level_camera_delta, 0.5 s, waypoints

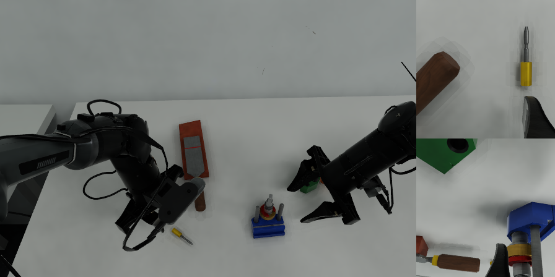R 147 514 300, -59 80 -6, 22 10 -97, 57. L -107 531 280, 14 99 -10, -60 0 -80, 22. Camera 580, -4 74 67, 100 5 0

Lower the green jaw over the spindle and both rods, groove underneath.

R510502524525480463501 L500500500500501500501
